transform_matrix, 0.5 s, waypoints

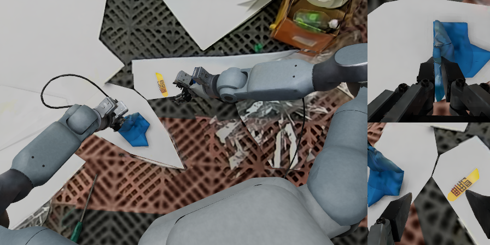R 463 -56 170, 38 55 -74, 73 -67 -12, 65. L 444 153 124, 10 -30 -95, -95 -32 0, 9. Camera 142 28 1333, 16 -7 -98, -38 -92 0
right matrix: 0.563 0.732 0.383 0.463 0.495 -0.670 0.552 -0.056 0.661 -0.121 -0.740 0.170; gripper: 0.065
left matrix: 0.309 -0.946 0.096 0.444 -0.899 -0.323 -0.296 0.153 0.311 0.005 -0.950 0.124; gripper: 0.009

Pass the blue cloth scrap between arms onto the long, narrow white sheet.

right matrix: 0.121 0.978 0.172 0.416 0.482 -0.209 0.851 -0.053 0.868 -0.021 -0.496 0.208; gripper: 0.066
left matrix: -0.168 -0.984 -0.054 0.420 -0.935 0.176 -0.307 0.099 0.312 -0.001 -0.950 0.180; gripper: 0.000
